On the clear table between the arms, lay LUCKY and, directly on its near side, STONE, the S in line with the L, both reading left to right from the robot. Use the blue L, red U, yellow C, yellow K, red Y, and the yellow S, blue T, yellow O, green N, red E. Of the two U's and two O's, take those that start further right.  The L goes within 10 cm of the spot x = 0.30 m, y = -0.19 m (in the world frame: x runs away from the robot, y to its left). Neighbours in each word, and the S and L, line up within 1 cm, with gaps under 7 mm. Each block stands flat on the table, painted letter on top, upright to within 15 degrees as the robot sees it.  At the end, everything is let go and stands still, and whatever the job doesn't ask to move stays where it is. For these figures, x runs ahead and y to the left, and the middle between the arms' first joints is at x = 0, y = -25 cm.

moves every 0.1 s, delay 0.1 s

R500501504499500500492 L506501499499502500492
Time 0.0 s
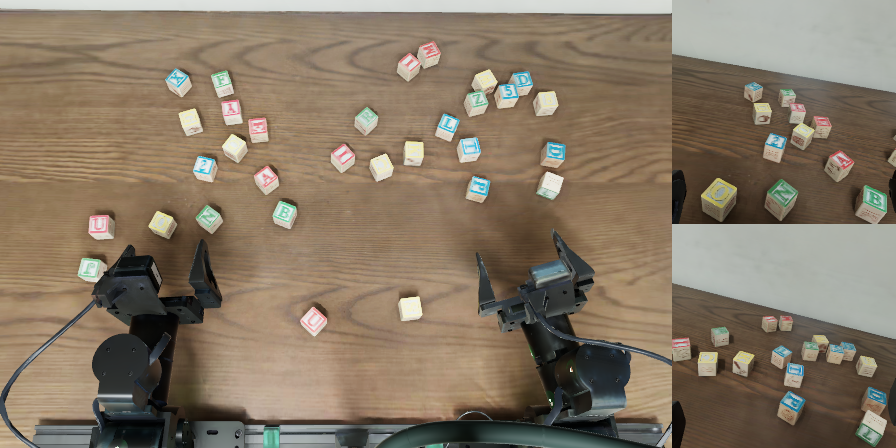C571 R559683310477510597595479524097 L444688310500515599598482503097

R500503508498501500492 L512503498498504501492
R499506515496501500489 L522504497495509501489
R500508519494502500492 L527502496494511502492
R499513523489503500488 L533501495492515503488
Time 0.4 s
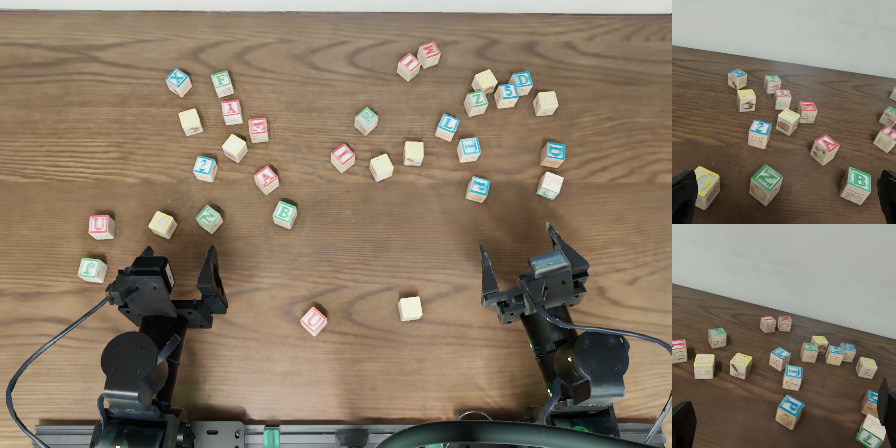C571 R558685315478513597595479524083 L451692309510522597598483494082

R500511526488504500492 L537496495491517504492
R500500529490505500489 L539492495492519505489
R500488533493506500492 L541493495492520506492
R500485535493506500488 L542494495492521507488
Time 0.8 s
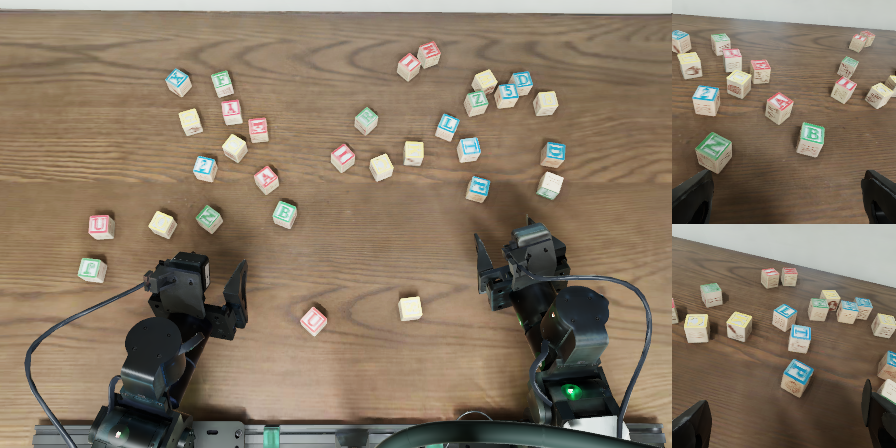C571 R558695320481532593595483526070 L462696307525535590597484479069

R500485536493506500492 L545494495493522507492
R500487537492505501489 L546492495494523507489
R499489536492505501492 L547492495495523507492
R498490537492505501500 L548491496496523507500
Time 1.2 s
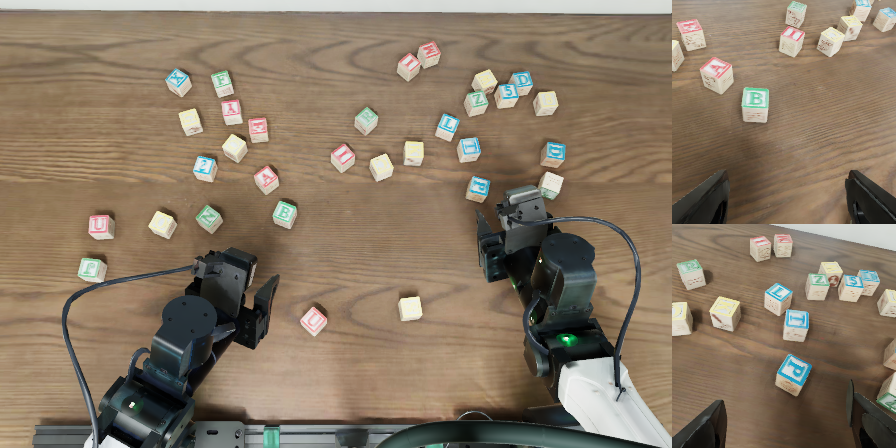C571 R558699331486550586596486523053 L477700304542553574590489457052

R498490537492505501500 L548491497496523507500
R497490538491504501500 L548491497496523507500
R497490538491504501500 L549491497497523507500
R496490539492504501500 L550491497498524508500
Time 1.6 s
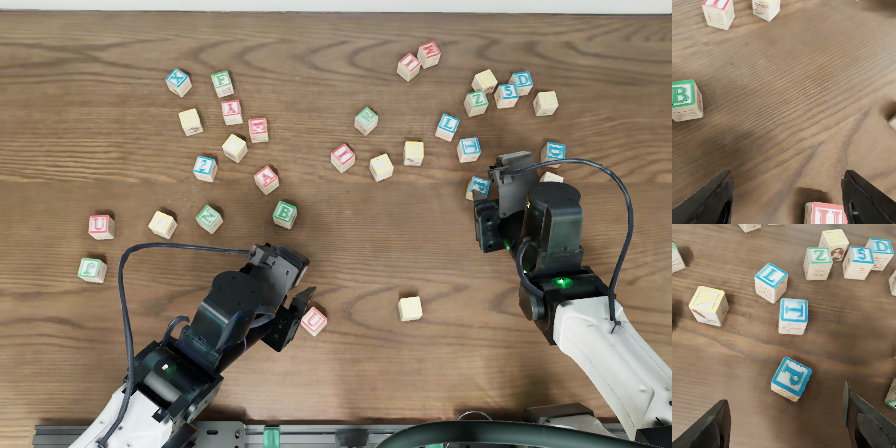C571 R558702338490563577597489522053 L489703302550564559580491441052

R497491540492504501500 L550492497498524508500
R497492540492504501500 L550494496498524509500
R497492540492503501500 L550494495498524509500
R498493540492503501500 L550495495499524509500
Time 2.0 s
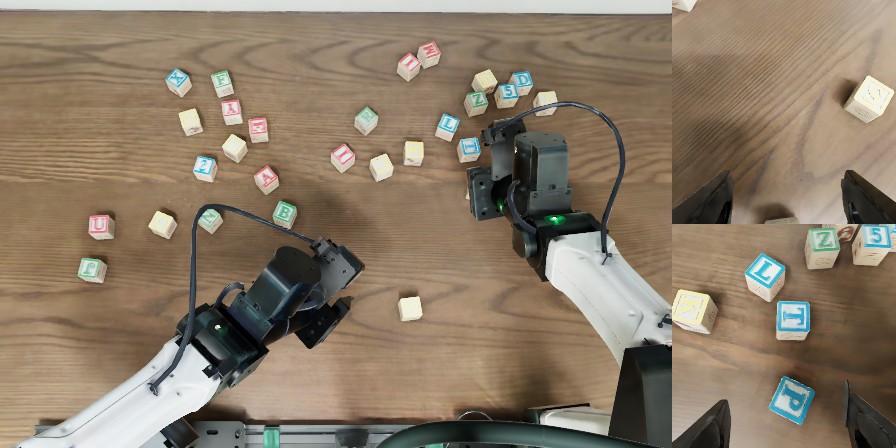C571 R558705348492575565598493520053 L503705300553575540565495424052

R498493541491503501500 L550496496499524509500
R498495539492503501500 L549496496500523508500
R498495537494503501500 L545496497501521507500
R498495530496503501500 L537495497501518505500
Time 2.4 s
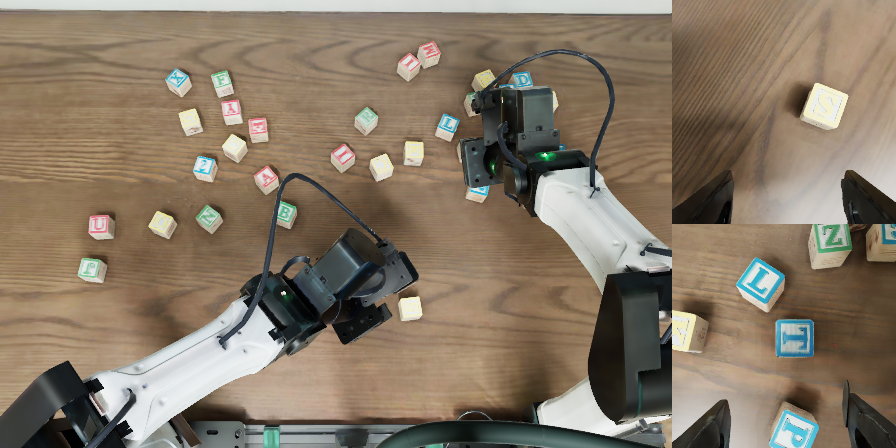C571 R556708357494586551598496519053 L518708298549584523545498411052

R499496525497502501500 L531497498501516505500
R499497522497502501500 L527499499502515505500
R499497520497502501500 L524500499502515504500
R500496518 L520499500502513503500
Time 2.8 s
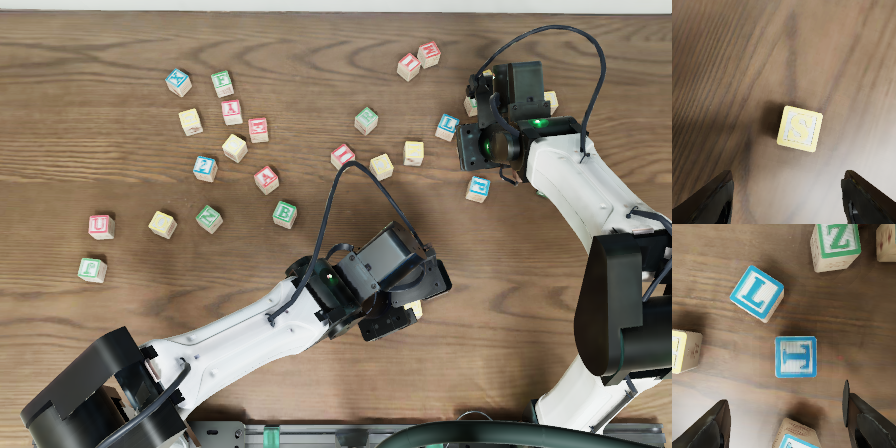C571 R556711361494590544598497518053 L524709297544588516534500406052

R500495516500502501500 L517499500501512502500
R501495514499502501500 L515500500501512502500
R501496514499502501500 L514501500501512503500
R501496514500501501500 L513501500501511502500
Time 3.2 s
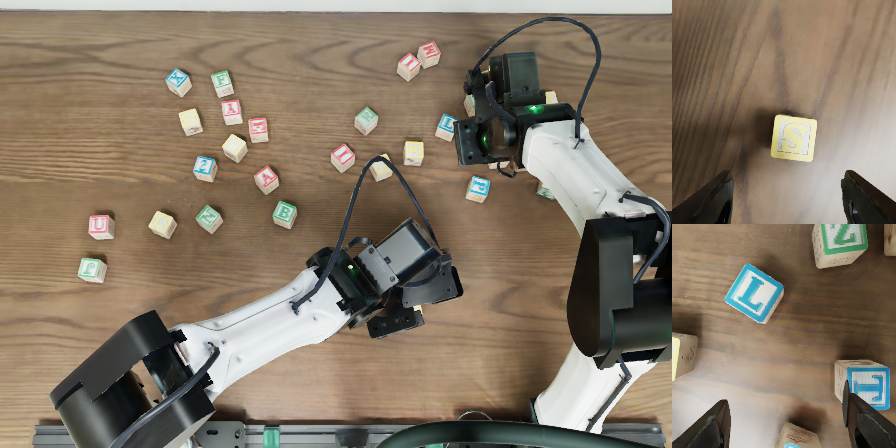C571 R556713362495592539599498517053 L526712297539591511523501403052

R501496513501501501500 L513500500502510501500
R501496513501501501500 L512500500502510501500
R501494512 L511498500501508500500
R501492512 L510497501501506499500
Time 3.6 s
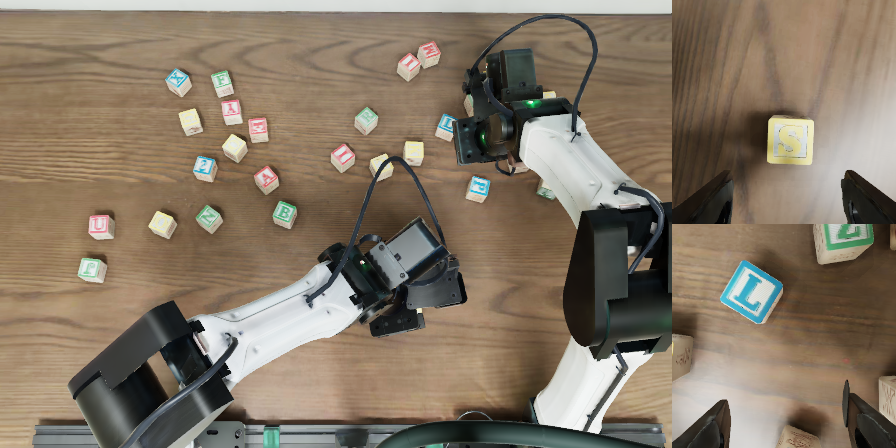C571 R556714362495593536599498517053 L527714297537593508516503401052

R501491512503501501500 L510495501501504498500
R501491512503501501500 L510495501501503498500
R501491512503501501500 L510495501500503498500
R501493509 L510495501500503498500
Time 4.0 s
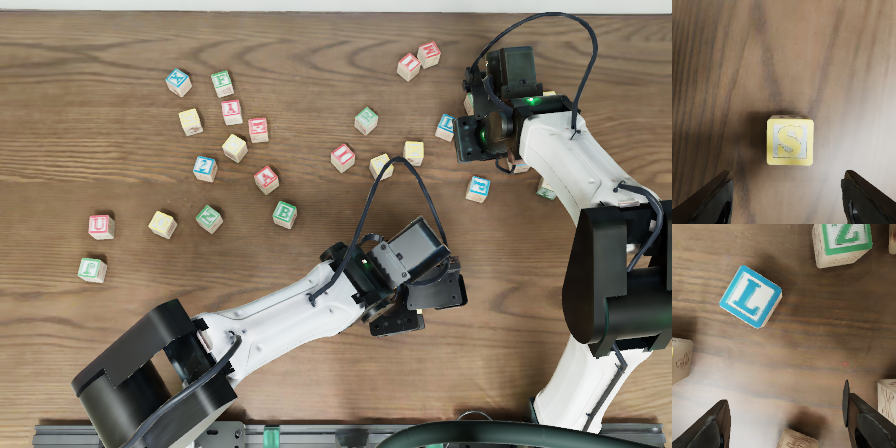C571 R556713364495593537599498517053 L527714297537593508515503401052

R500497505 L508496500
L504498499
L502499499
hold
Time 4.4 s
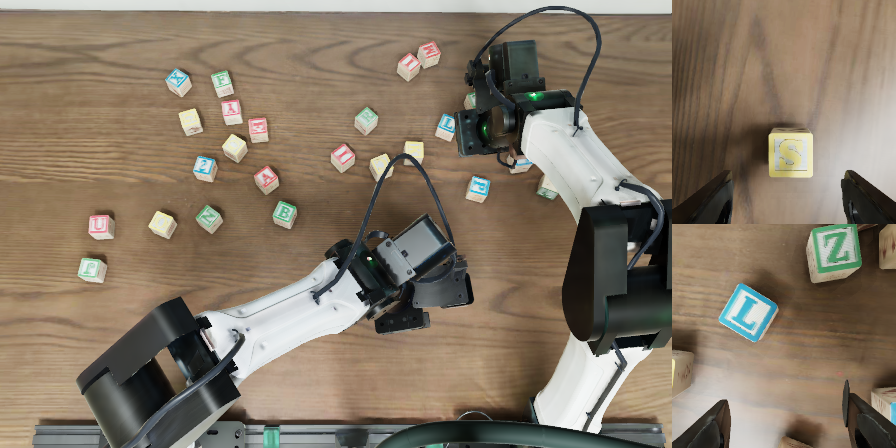C571 R556712365495592539599498516053 L529713297538592508513503401052

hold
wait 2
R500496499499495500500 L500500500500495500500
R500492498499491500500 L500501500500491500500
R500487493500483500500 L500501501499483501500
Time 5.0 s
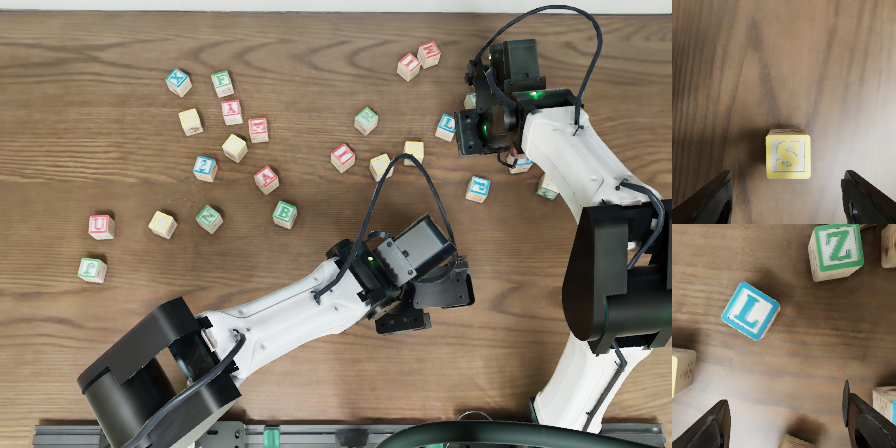C571 R556712365494593537598499518053 L530713296539592507513502401052

R500485487500477500500 L498502504499476501500
R499484480501472500500 L497503507500471501500
R498480476503470500500 L496503508500468501500
R497479470504468500500 L494504508500467501500
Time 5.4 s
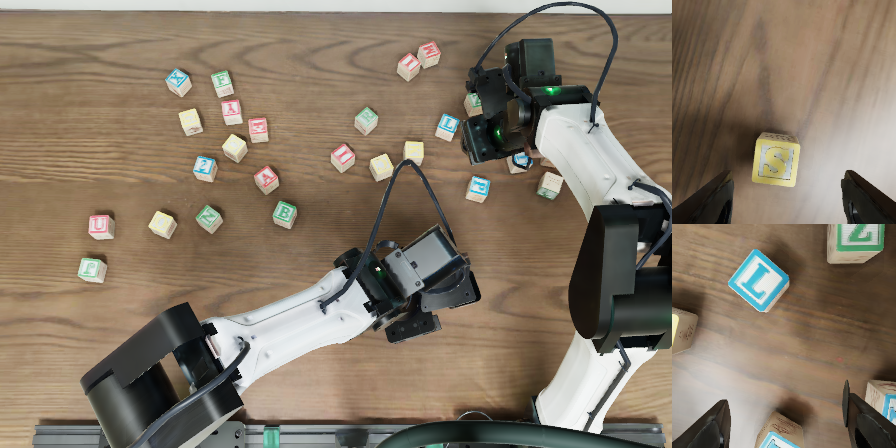C571 R558711361487594532594501534053 L531713295537592511530500404052

R497485464503467500500 L493505508500466501500
R498492462502467500500 L492505508500466501500
R498495462502467500500 L492506509500466501500
R498495462502467500500 L492507509500466501500
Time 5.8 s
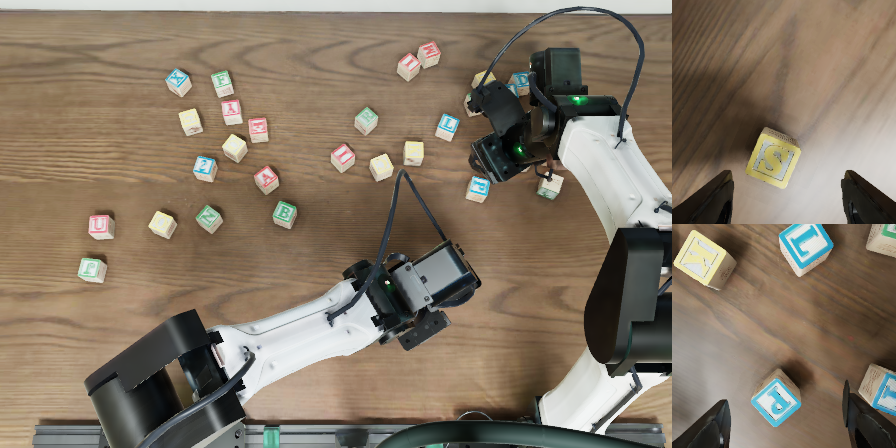C571 R559708351477594526578502562053 L531714296531593520557498418052

R497494462503467500500 L493506509500466501500
R497494463503467500500 L494503509501466501500
R497494463503467500500 L496500511502466500500
R498495463503467500500 L496500511502466499500
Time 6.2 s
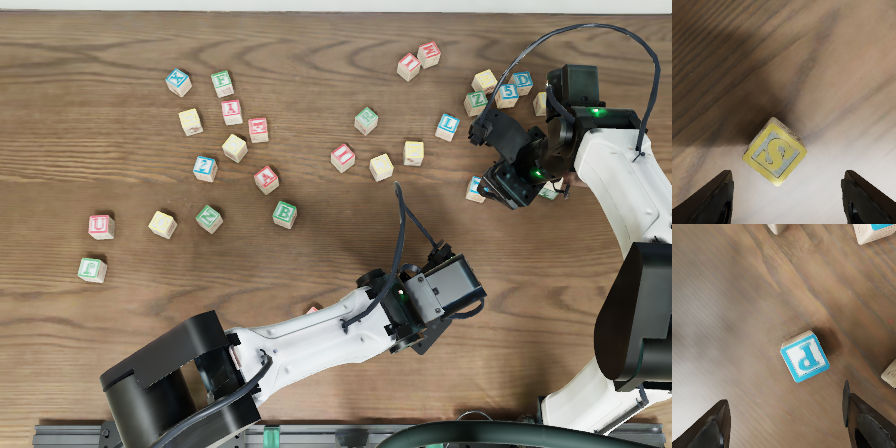C571 R560707341470594517558504582053 L530716295523594525578498438052

R498495462504467500500 L495501511502466499500
R498496463504468500500 L495501510502466499500
R498496466504470501500 L495500510503469499500
R498496472504475501500 L496499510504474499500
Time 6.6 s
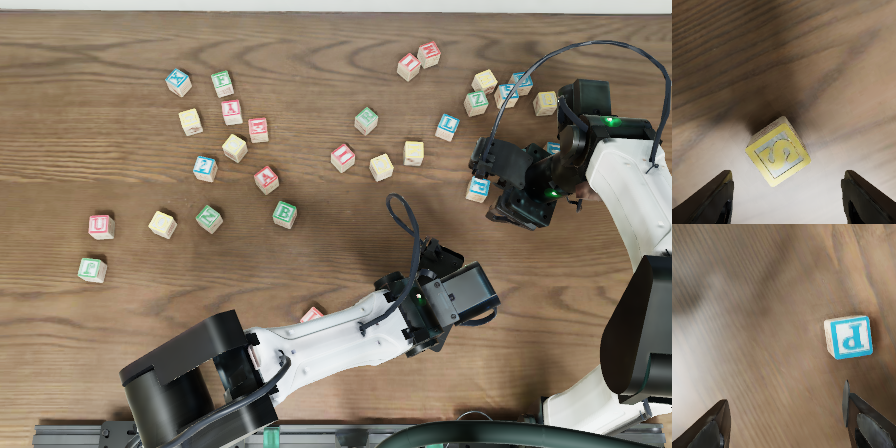C571 R560707332467594508532503595053 L530717296515595528592497462052

R498497475503477501500 L495499510504476499500
R498497477503479501500 L495500509504478499500
R498498479503481501500 L495500509504479499500
R498498481502484501500 L496499508504482500500
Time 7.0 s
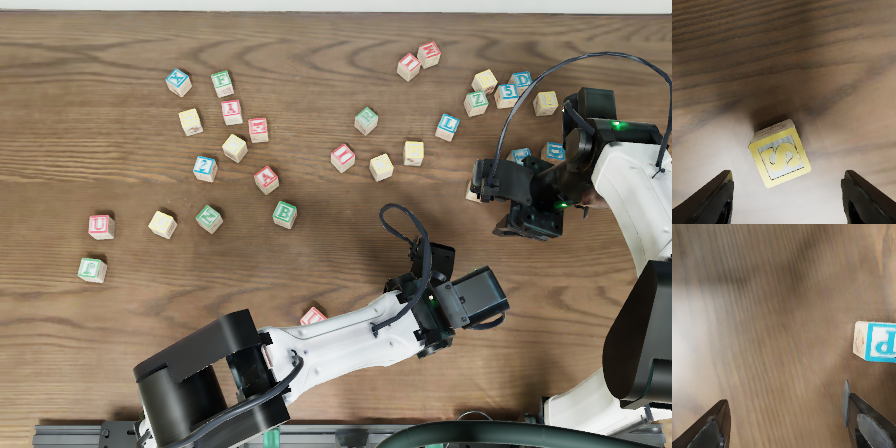C571 R561707327466594503514502599053 L530717296510595530598496480052

R497498481502482500500 L496499508504480500500
R498498481502479500500 L496499508504478500500
R498497484502480500500 L495499508504479500500
R499498486502480500500 L495499509504480499500
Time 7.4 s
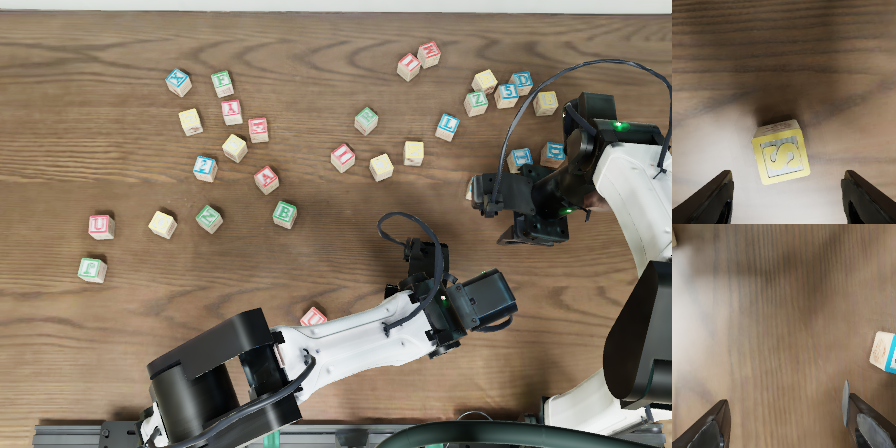C571 R561707324465594497500503600053 L530717296505595531600497494052

R500498489503481499500 L496499509505480499500
R500498493503486499500 L496499508505485500500
R501498496503490499500 L496499507505490500500
R500498497502494499500 L495499507505493501500
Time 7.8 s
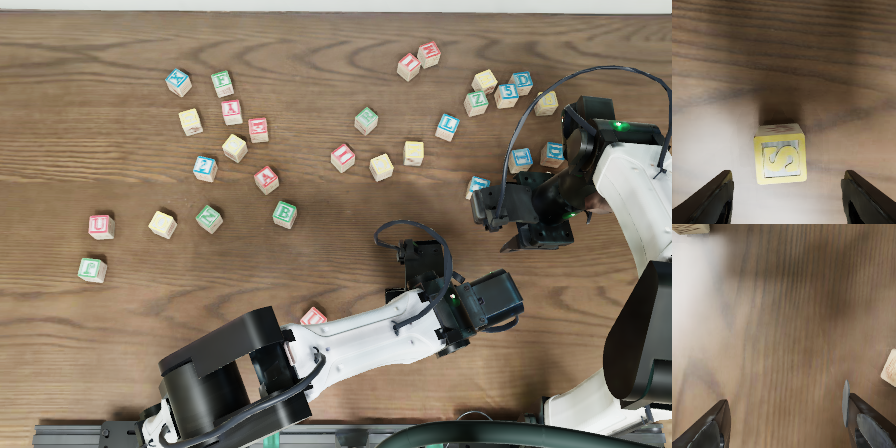C571 R560706321465593493486502599053 L530717296502595531600495508052

R500498497501495499500 L494499507504495501500
R500499497501496498500 L495499507504496502500
R500499498501497498500 L495499507504496502500
R501499498 L496499507504497501500
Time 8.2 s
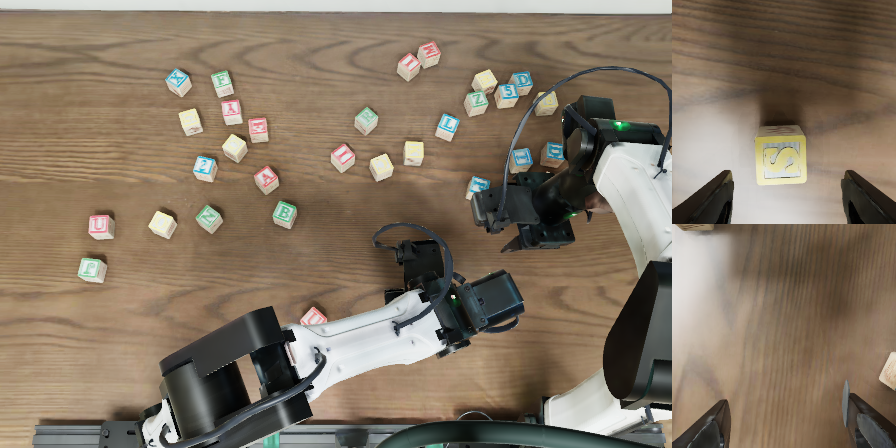C571 R561706321466594493483501599053 L530717297501595533599495511052

R501499498 L497499505503498501500
R500499498 L497500503
R500498498 L498500501
R500498498
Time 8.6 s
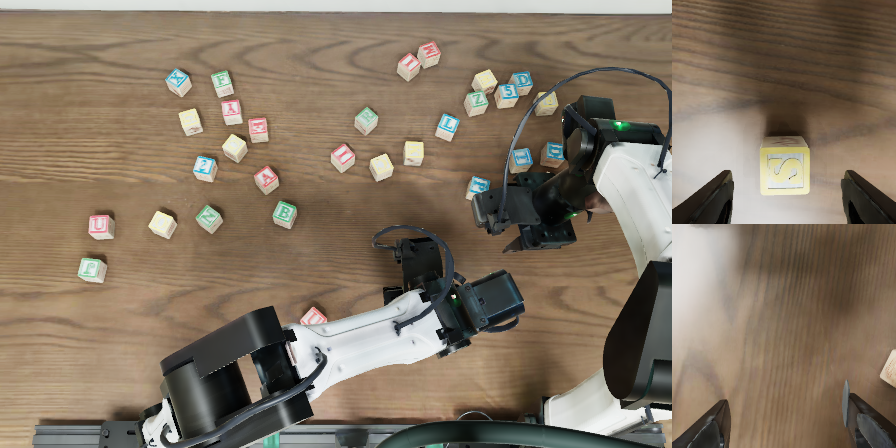C571 R561706321467594493482501598053 L529716298499594535599496513052

R499498498
R499499498
R499500498
R499501498
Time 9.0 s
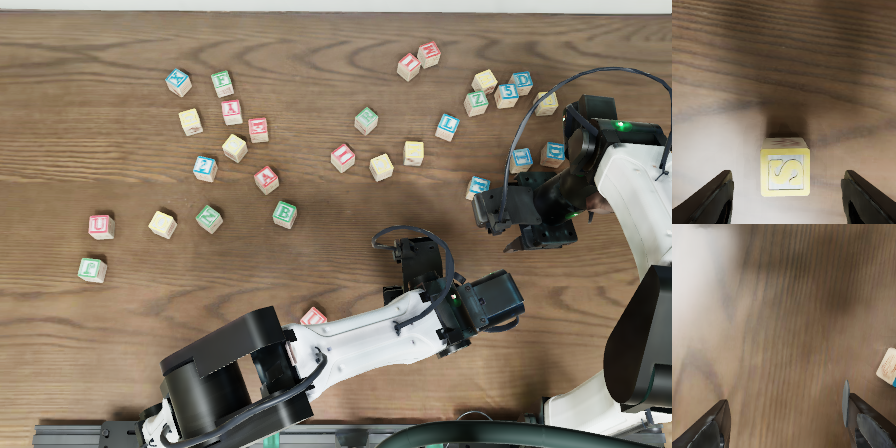C571 R561706321467594494482500598053 L529716298499593536599496513052

R499502498
R499502498
R499501498
R499501498
R499501499
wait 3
L500504498
L501508496499500501500
L500515494498499502500
L501518494498499503500
L502514494
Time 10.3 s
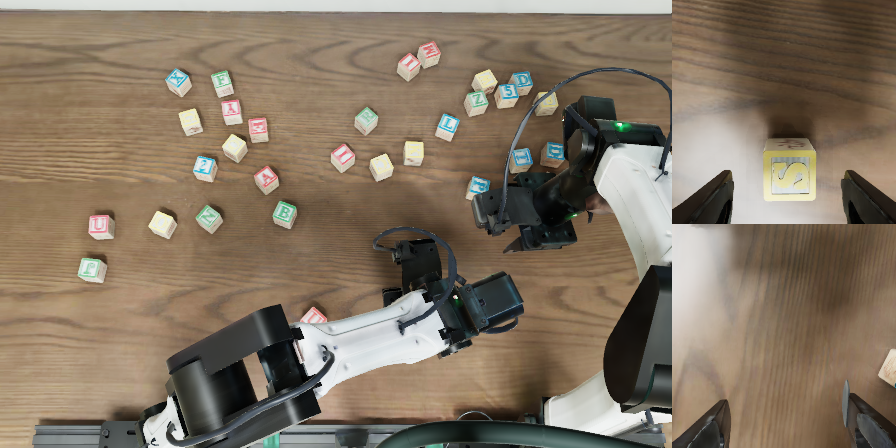C571 R561706321467594493482500598053 L529720298496594534599499513052

L503511496
L504509498500500499500
L503510498500500500500
L501510497
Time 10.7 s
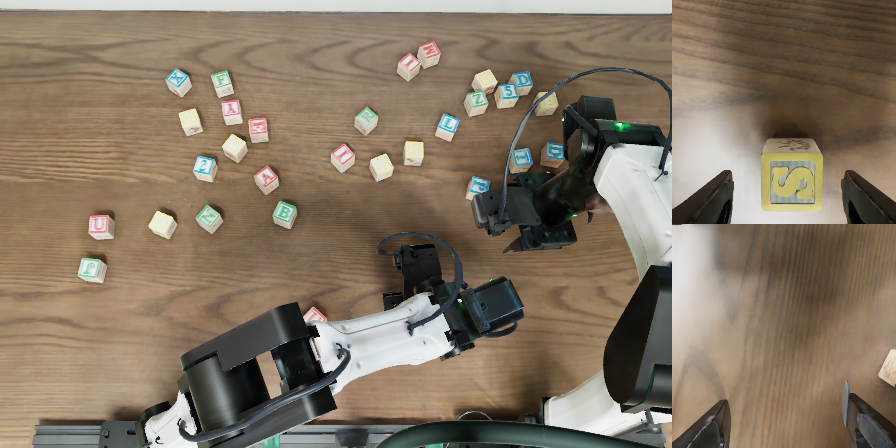C571 R561706320467594493482500598053 L529723297495594534599500514052

L502509497
L503508498500500500500
L502508498
L502508498
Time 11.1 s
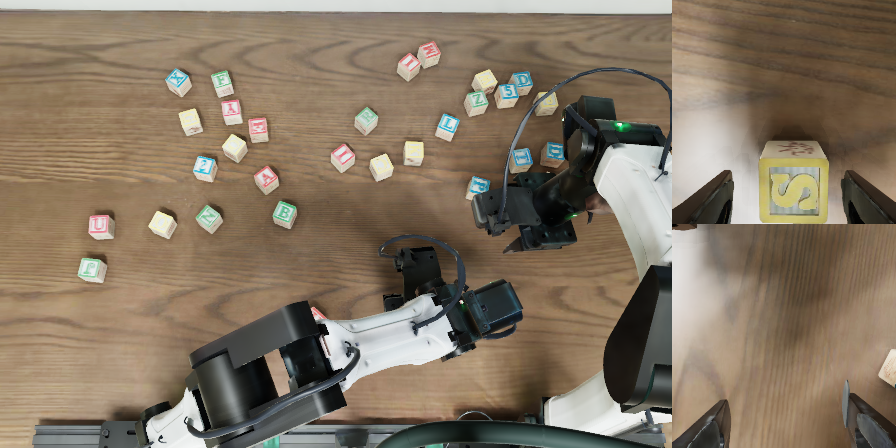C571 R561706320467594493482500598053 L529726297493594533599503513052

L503506499
L502504499
L501504498
L501503498
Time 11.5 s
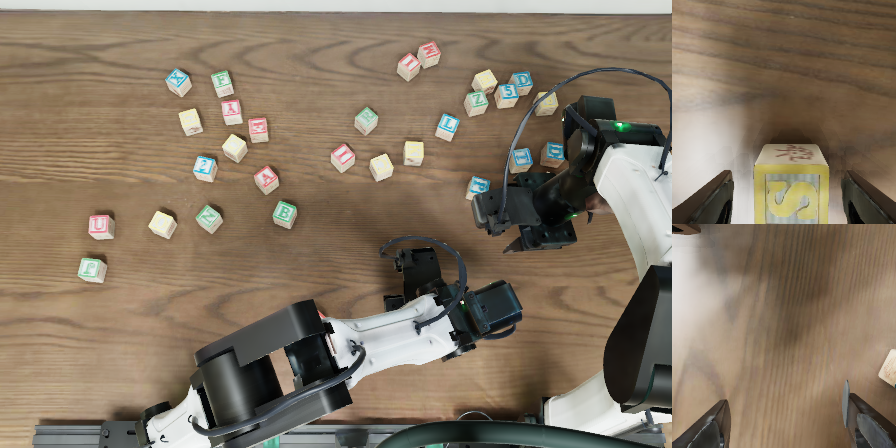C571 R561706320467594493482500598053 L529727297493594533599502513052

L500503498
L500503498
L500503498
L499503497
L498503497
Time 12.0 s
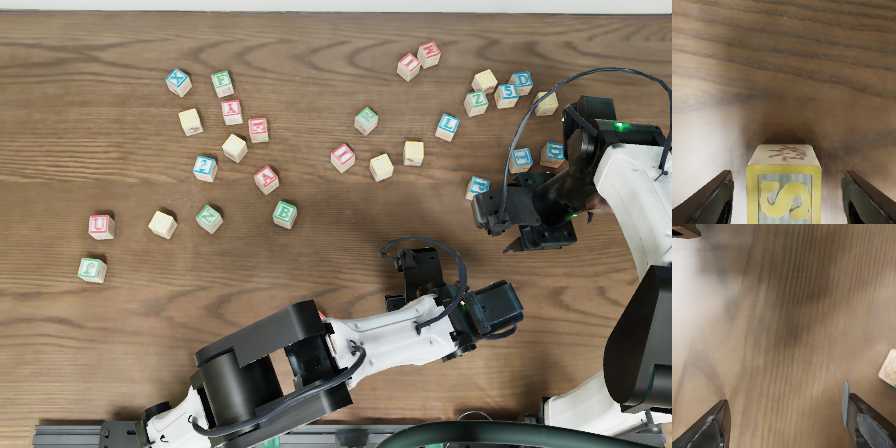C571 R561706320467594493482501598053 L530727297494594533599501514052

L497503498
L498502499
hold
hold
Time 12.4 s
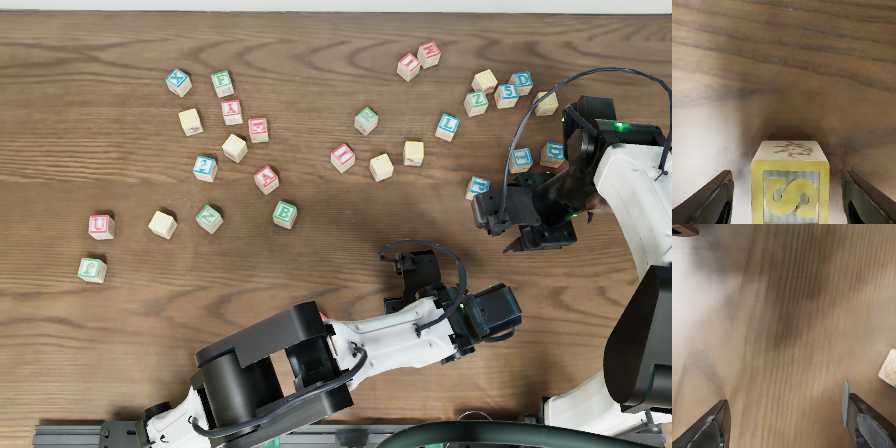C571 R561706320467594493482501598053 L529727296494594533599502514052

hold
R501501502500501501500 L500500501499500501476
R502501504500502501500 L500500500499500501476
R504501509500505501500 L500500501500500500483
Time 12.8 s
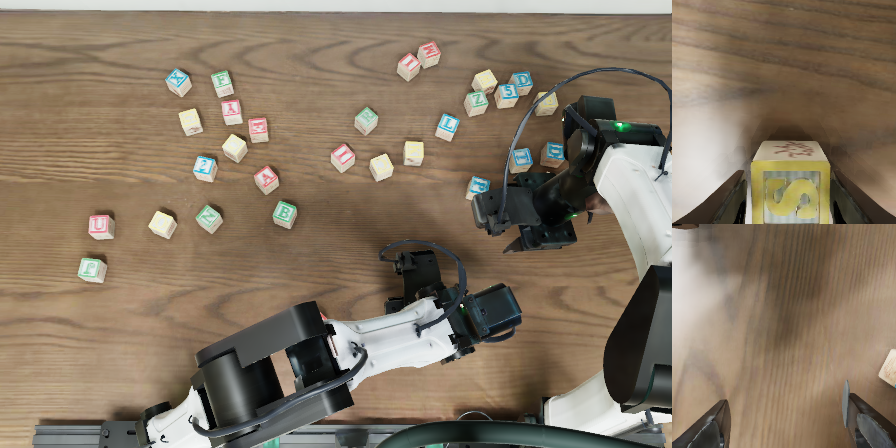C571 R561706320467594493482501598053 L529728296494594533599502514035

R506501513500508501500 L501499501500500500493
R507501518500512501500 L502494501500500499493
R508500524501515501500 L503488502501500497494
R510497527502519501500 L505478503502500495504
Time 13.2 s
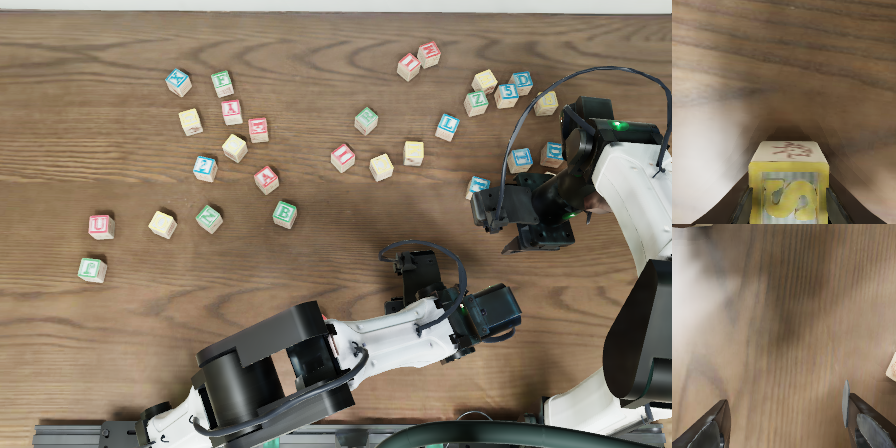C571 R561707321466594492489504599053 L529728296494594533599502514029

R512497530503521501500 L506468504502500493500
R512497530503522502500 L506457504503500490500
R512497530503523502500 L508447504504500488500
R512497529503523502500 L505450504504505490500
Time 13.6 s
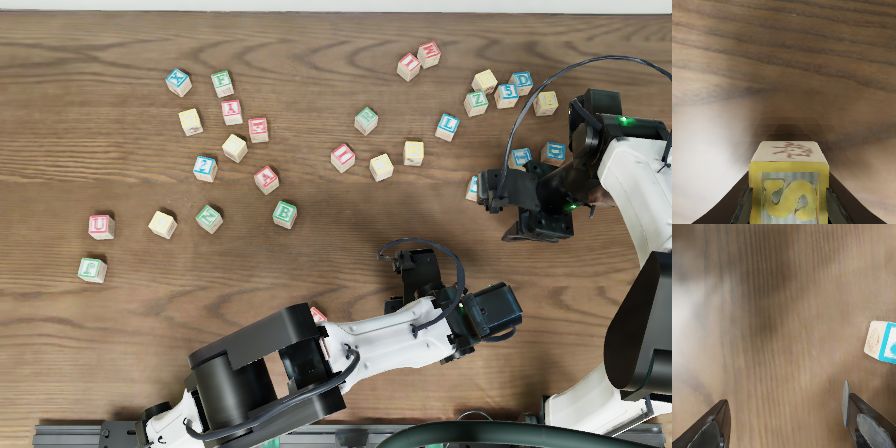C571 R564707327466594500509503600053 L529722296497594534599499514029

R512497529503523502500 L501459505502509493500
R512497529502523502500 L493468507501517496500
R512497529502523502500 L485475509500522499500
R513496529502523502500 L480480510501526500500
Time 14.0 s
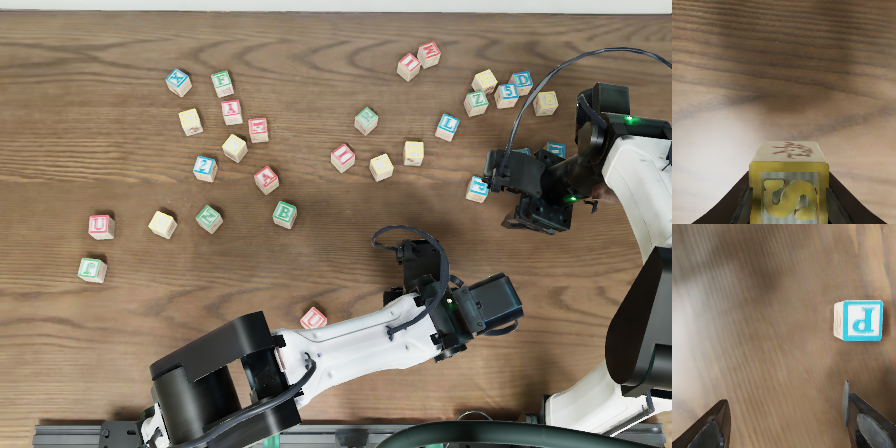C571 R565708333466594508529503596053 L527714298503594535600496503029

R513496529503523502500 L481483510501529500500
R514496529503523501500 L480485509501531501500
R514497529503524501500 L480487509501532501500
R515497529502524501500 L481488508501532500500
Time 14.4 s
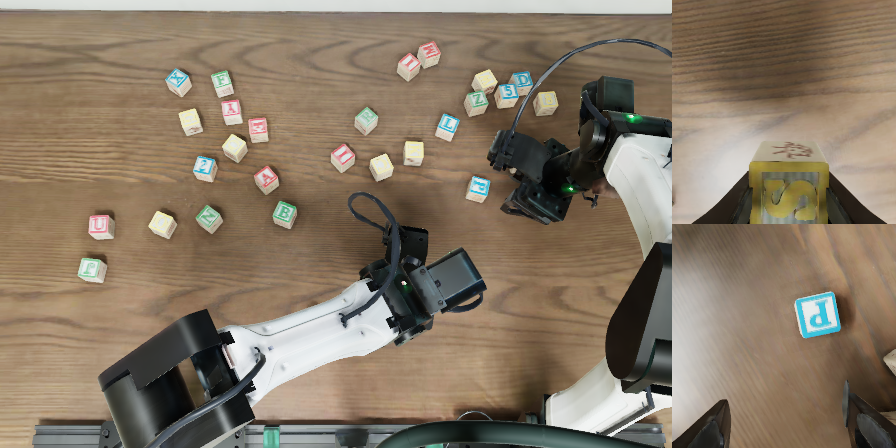C571 R567708339468593516548502588053 L520712302510594533598498479029

R517497529502524500500 L481488507501532500500
R518497528502524499500 L482488507502533500500
R519497529502524499500 L483488507503533499500
R519497529502524499500 L483489507503534499500
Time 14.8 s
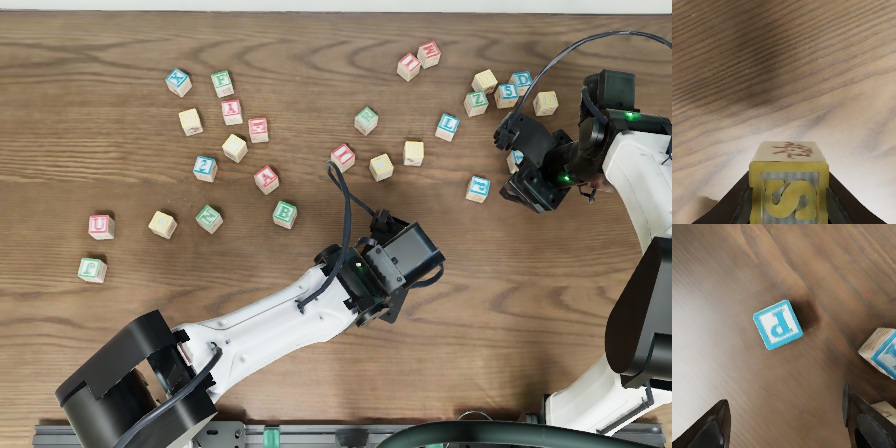C571 R568708343470593521563503578053 L513712305515594530590500456029

R519497529503524499500 L483489506503534499500
R519497528503524498500 L484489506503534498500
R518497528503523498500 L485489506503534497500
R518498529502523498500 L485489506504534497500
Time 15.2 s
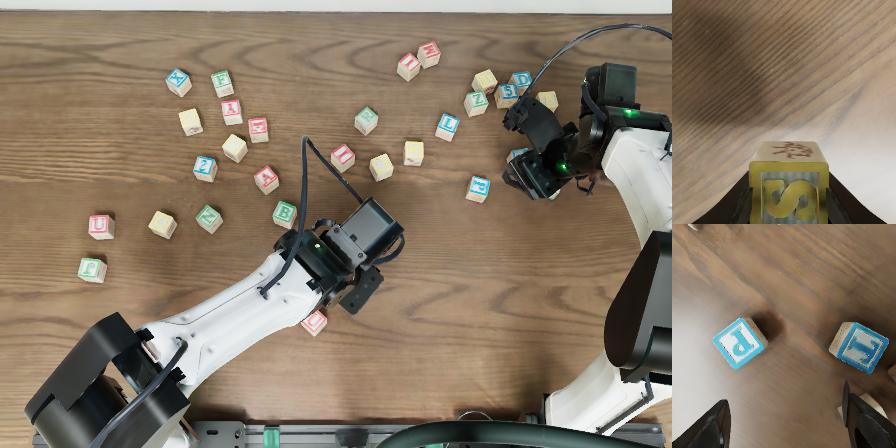C571 R572709350476593528580502560053 L504712308520595524572502431029

R519499529503524498500 L486489506504534496500
R518501528503523498500 L487491505505533496500
R515502525503521498500 L488492503505531496500
R513501522503517498500 L492493500504527496500
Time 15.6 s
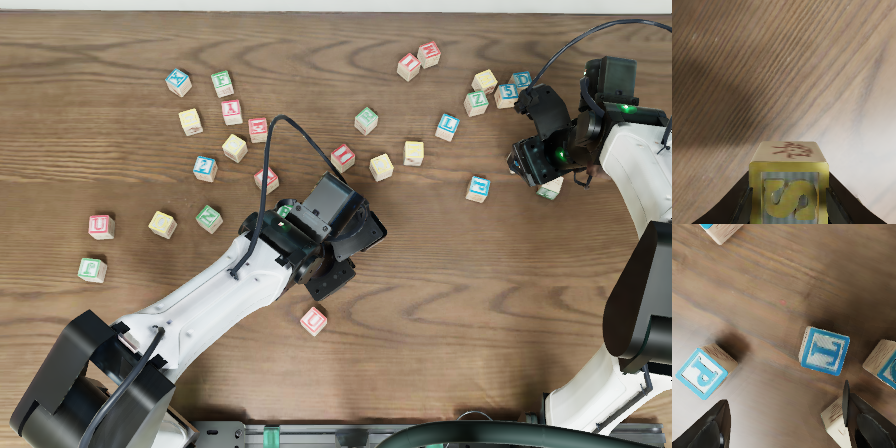C571 R575710354482593532590502544053 L499712312525595519554503416029

R510501519503515498500 L496494500504525495500
R509501517503513497500 L498496499503523495500
R508502516503512497500 L498498498503521496500
R508503513503510497500 L500499497502518496500
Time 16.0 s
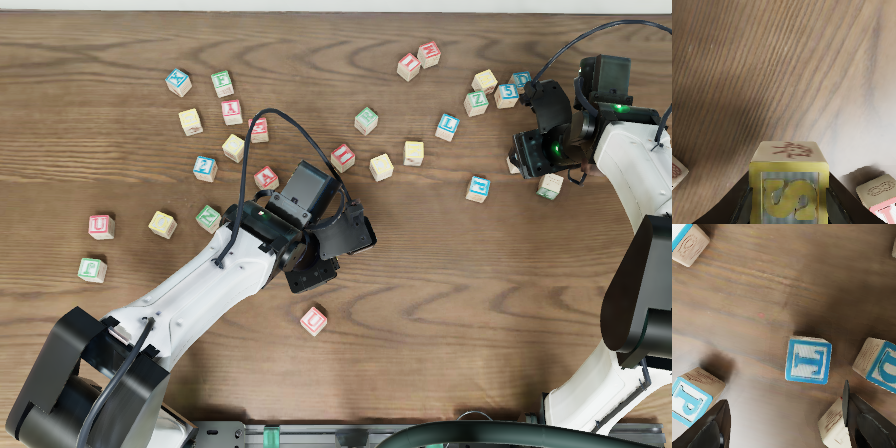C571 R576711357487593535595501531053 L496712313529594516535505407029

R508505511502510498500 L501502496502520496500
R507507508501511498500 L501505495501524496500
R506508506500508498500 L501505495501520497500
R506509504500507498500 L503503495501518496500
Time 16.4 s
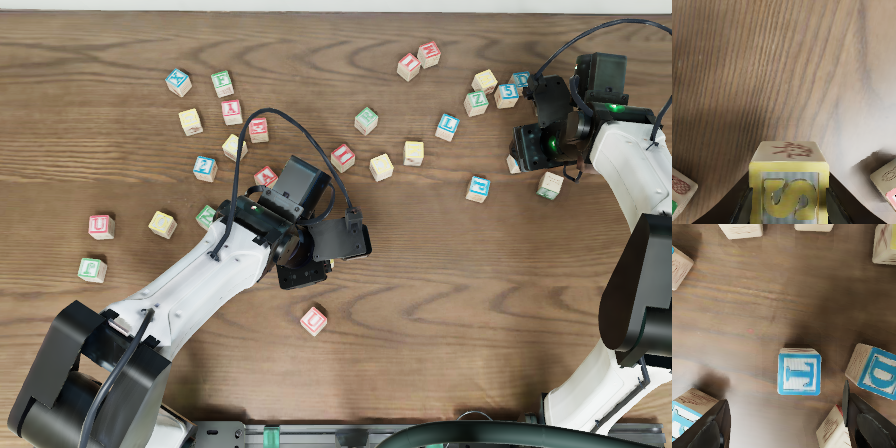C571 R577711360491592538598500522053 L495714313532594511516506402029

R506509503500506498500 L504500496501517496500
R506508503500505498500 L503499496500513496500
R505507503500503498500 L503498497500509496500
R505507503500502497500 L504495499500506495500
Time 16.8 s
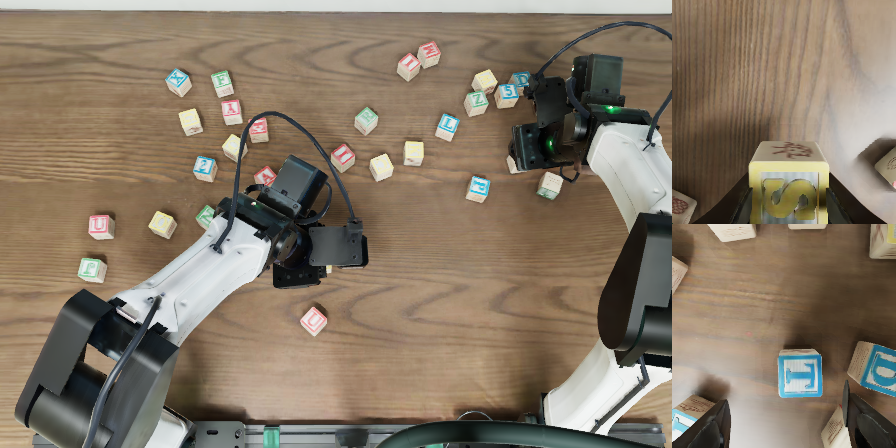C571 R577712360492592538598501518053 L495716312533594508506507400029

R505507503500501497500 L504494499500504495500
R505506503 L504494499500503496500
R504505502 L504495499500502496500
R503503501 L504495500500502496500
